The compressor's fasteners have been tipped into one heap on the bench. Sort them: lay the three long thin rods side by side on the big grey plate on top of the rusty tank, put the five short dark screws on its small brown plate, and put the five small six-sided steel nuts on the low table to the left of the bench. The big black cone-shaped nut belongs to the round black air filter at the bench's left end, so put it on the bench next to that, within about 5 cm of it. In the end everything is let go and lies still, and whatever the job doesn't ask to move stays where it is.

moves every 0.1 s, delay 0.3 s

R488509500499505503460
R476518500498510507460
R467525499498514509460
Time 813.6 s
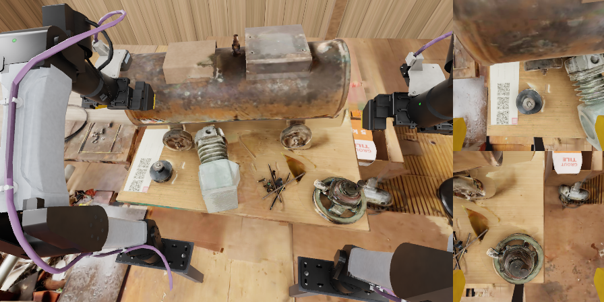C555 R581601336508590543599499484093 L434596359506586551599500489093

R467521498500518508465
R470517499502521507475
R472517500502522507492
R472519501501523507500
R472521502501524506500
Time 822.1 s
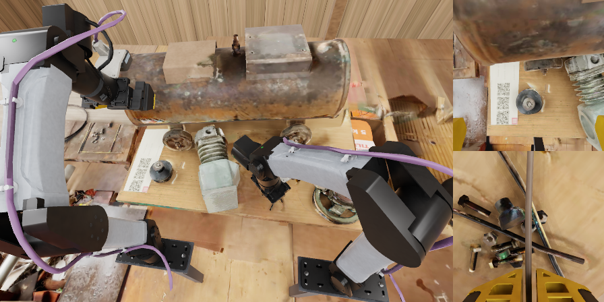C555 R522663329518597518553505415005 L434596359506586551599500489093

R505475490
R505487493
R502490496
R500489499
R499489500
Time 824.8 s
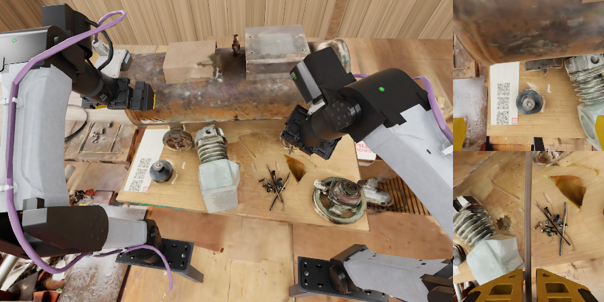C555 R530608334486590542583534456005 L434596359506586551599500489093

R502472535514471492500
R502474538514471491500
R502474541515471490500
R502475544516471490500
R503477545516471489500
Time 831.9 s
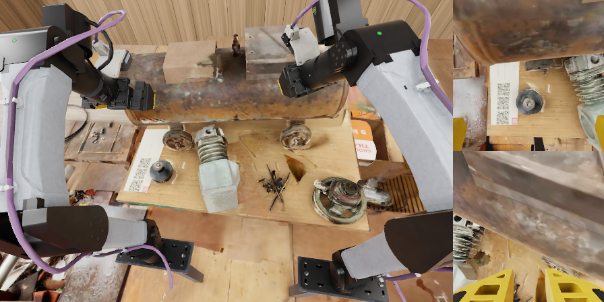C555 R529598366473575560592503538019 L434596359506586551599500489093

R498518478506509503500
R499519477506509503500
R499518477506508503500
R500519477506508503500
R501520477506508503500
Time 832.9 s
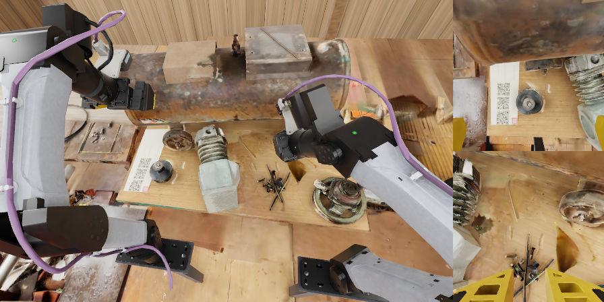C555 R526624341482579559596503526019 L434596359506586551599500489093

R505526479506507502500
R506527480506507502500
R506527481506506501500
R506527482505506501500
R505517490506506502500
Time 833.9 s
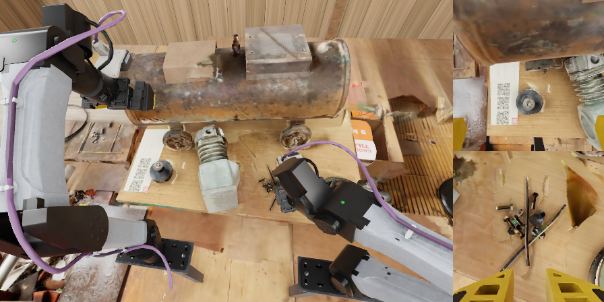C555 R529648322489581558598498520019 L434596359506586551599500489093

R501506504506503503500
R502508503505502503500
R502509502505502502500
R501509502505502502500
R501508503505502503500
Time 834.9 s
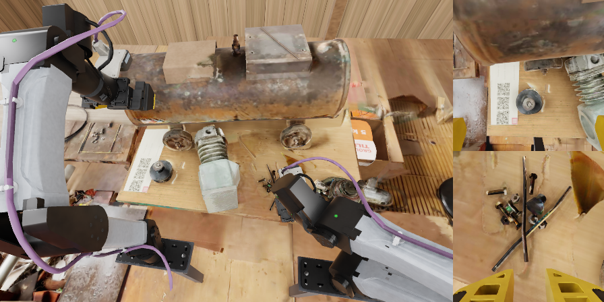C555 R529657320490580559598498518019 L434596359506586551599500489093

R503503501503502501500
R502502502503502501500
R502502502503502501500
R502501501503501501500
hold
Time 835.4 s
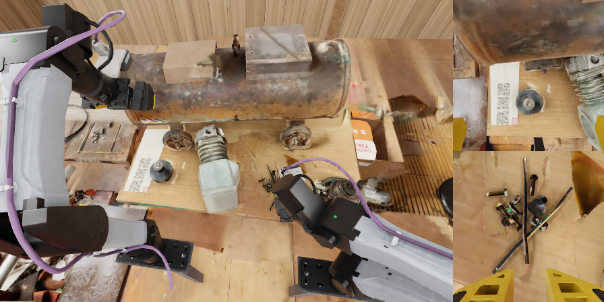C555 R529657320490579560598499518019 L434596359506586551599500489093

R500498501
R499497501
hold
hold
hold
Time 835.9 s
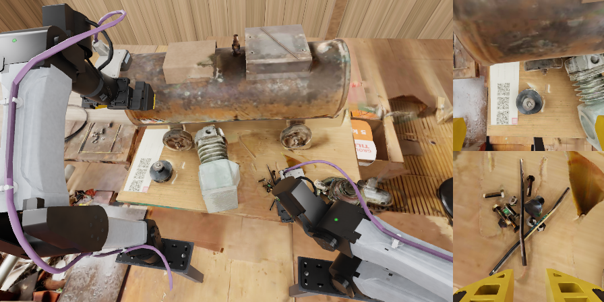C555 R530658320490578562599499517019 L434596359506586551599500489093

R497510505
R495517509500499500500
R493522512499498499500
R493518511
R493511510
R493509508501497502500
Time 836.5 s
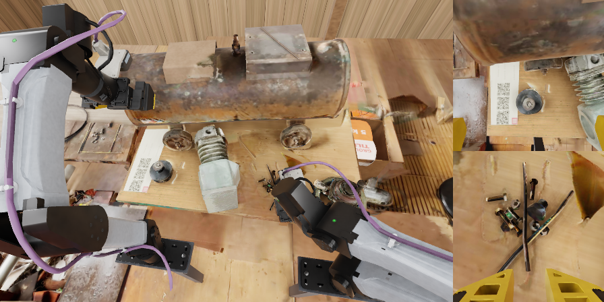C555 R529660321490577563599500517019 L434596359506586551599500489093

R494510507500497502500
R496513504499497501500
R497512504498497501500
R496509503498497501500
R496508503498497501500
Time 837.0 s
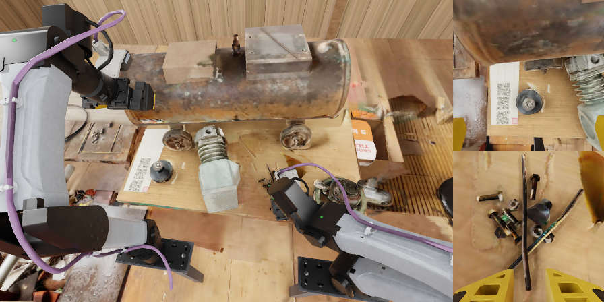C555 R528666324491577564599498517019 L434596359506586551599500489093

R496509501498497501500
R498510501498497501500
R499510500498498500500
R498508500498498500500
R498506500497498500500
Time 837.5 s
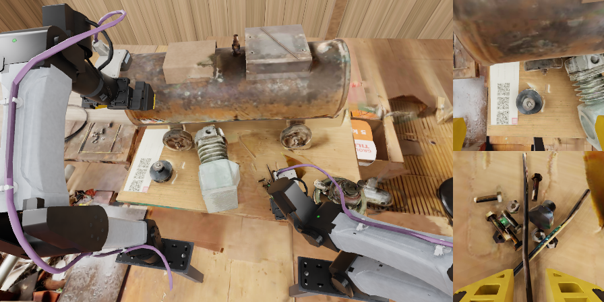C555 R528668326490576564598498517019 L434596359506586551599500489093

R498505500497498500500
R498504499497498500500
R498504499497498500500
R498504499497498500500
R499503499498498500500
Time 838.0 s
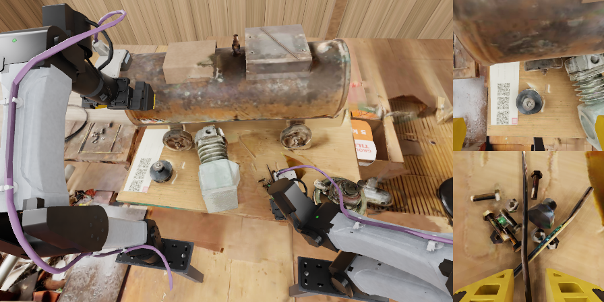C555 R528669326490576564599499517019 L434596359506586551599500489093

R498501500
hold
hold
hold
R500501499499499500495
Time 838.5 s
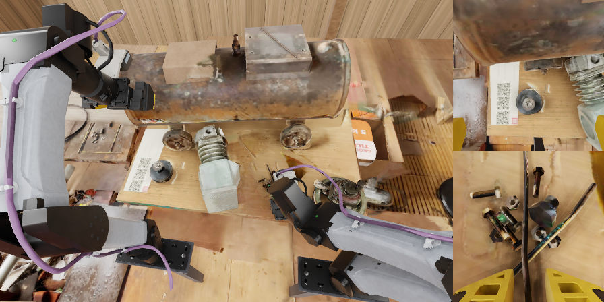C555 R528670326489577563598499518019 L434596359506586551599500489093

R500501499499499500495
R501501499499500500494
R502501500500500499495
R502501500500501499495
R503501500500501499495
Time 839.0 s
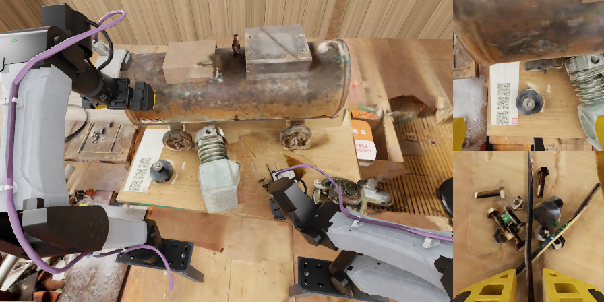C555 R527670326488577562598500520014 L434596359506586551599500489093

R503500500500501499495
R502500500500501499495
R502500500
R502500500
R502500500500501499507
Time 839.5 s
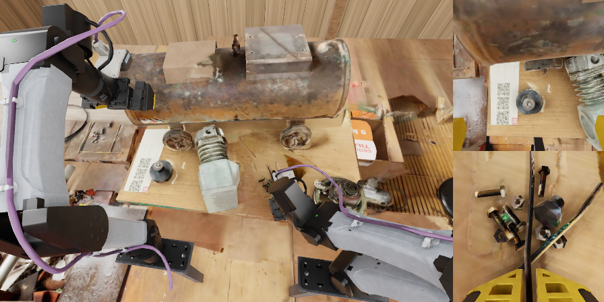C555 R527670326487577562598500520005 L434596359506586551599500489093

R502495498
R502490497
R502481494
R501473492
R499456490
R498444487
R503440482
R510444477
R513467481498503498500
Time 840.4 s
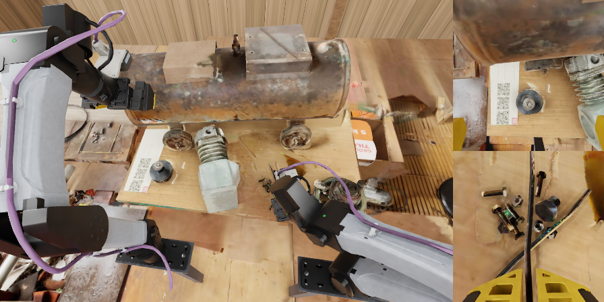C555 R527662323488578562598499520005 L434596359506586551599500489093

R513486487498503497500
R509498493498503497500
R504496497
R500493500
R498492501503501502500
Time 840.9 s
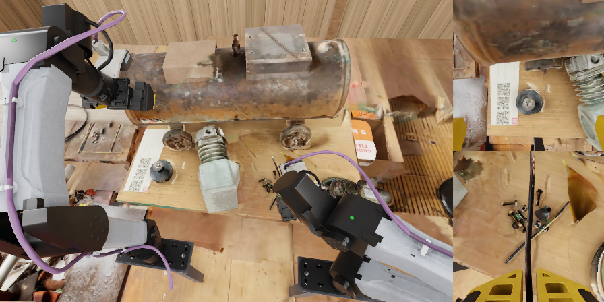C555 R529646318488578561598499520005 L434596359506586551599500489093

R497491502503500503500
R497491503503500503500
R498493503502500502500
R498496502
hold
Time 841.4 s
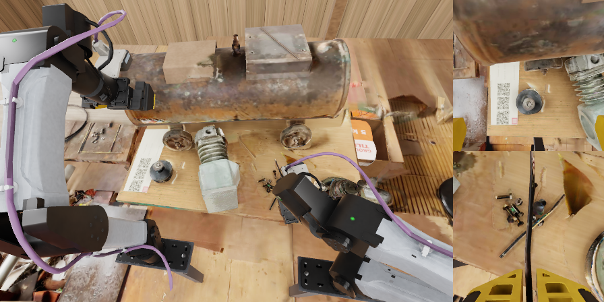C555 R530646317490579561598498519005 L434596359506586551599500489093

hold
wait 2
R499487505500499501500
R498472510501498503500
R497454516501496504500
R497448517500493503500
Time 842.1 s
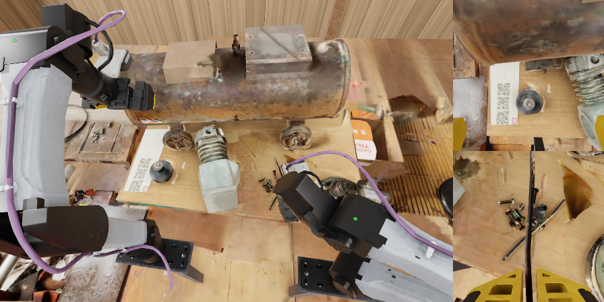C555 R529645317489577562598499519005 L434596359506586551599500489093

R497447517499490501500
R496451516497488499500
R497453517497486499500
R496453518498485499500
R496454520499485499500
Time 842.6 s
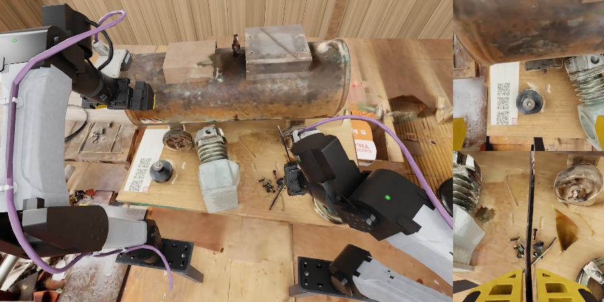C555 R530621327484570569598505518005 L434596359506586551599500489093

R495455522499484498500
R496456526500484498500
R497457531500484498500
R497465538499483497500
R498472543497483497500
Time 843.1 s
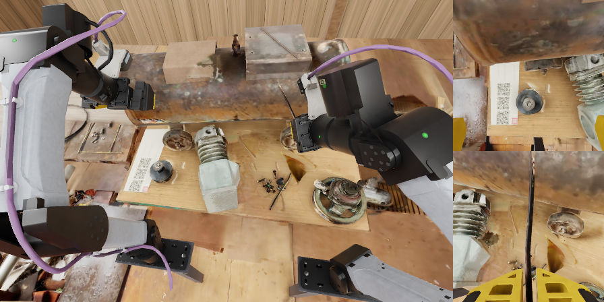C555 R531597339480568570597503525005 L434596359506586551599500489093

R497486542496483497500
R496496539495484498500
R495502535495485499500
R492504536496487500500
R490506538497488501500
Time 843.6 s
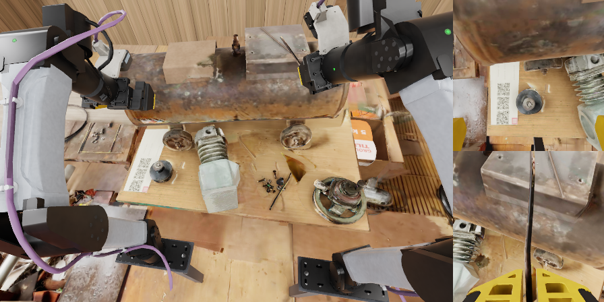C555 R535580358476567570594498534005 L434596359506586551599500489093

R489509539497489502500
R485512540498490502500
R481514538498492502500
R479514534499493503500
R480512526499494503500
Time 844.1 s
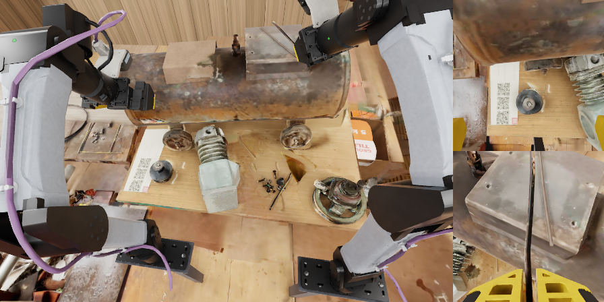C555 R534579375472568567591496541005 L434596359506586551599500489093

R481515520498494503500
R482515516498494503500
R484517514497495503500
R486514512498495503500
R487513511498495503500
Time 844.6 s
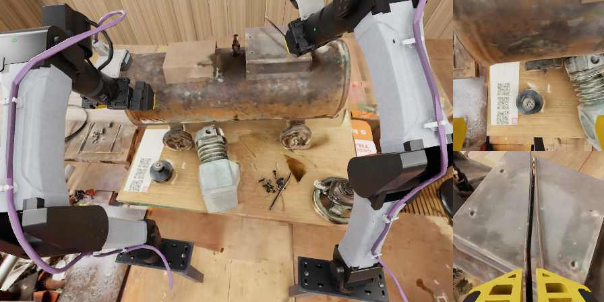C555 R531582386471569567590496543005 L434596359506586551599500489093

R487512510498495503500
R487513511498495503500
R488513510498495503500
R488514509497495503500
R488512508498495503500
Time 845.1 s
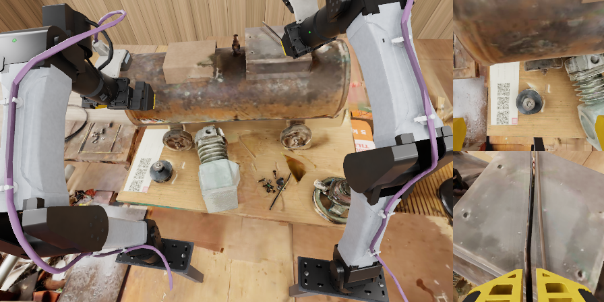C555 R531585389471570565590497543005 L434596359506586551599500489093

R488513508498495503500
R488513507497495503500
R488513507497495503500
R488512507497495503500
R489511504497495503500
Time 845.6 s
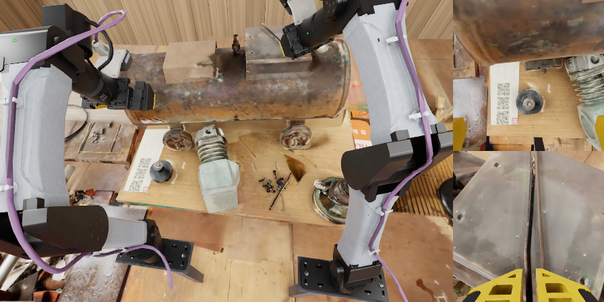C555 R530587390471571564590497543005 L434596359506586551599500489093

R489509503498495503500
R490509502498496503500
R492508502498497502500
R494508502
R497506503
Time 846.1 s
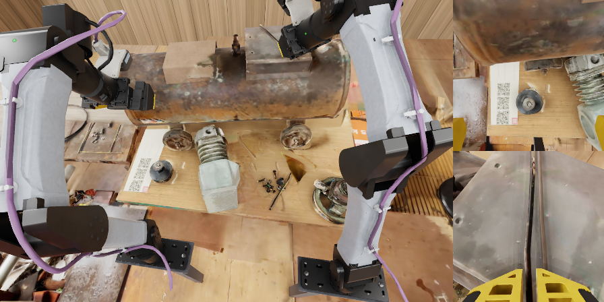C555 R529588391470571563590499545005 L434596359506586551599500489093

R499503502
R500501502
hold
hold
hold
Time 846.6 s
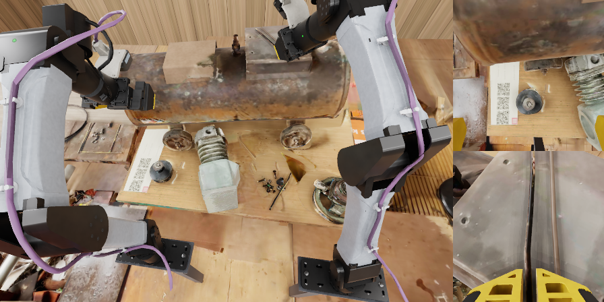C555 R527590391467572561588501547005 L434596359506586551599500489093

hold
hold
hold
R501499500501500500515
R501499500501500500515
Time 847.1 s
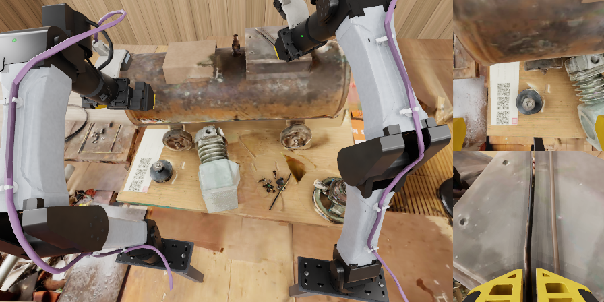C555 R527591392467572561588501547005 L434596359506586551599500489093

R501499499500500500509
R502498496
R502498496
R502498496
R503494494500500499500
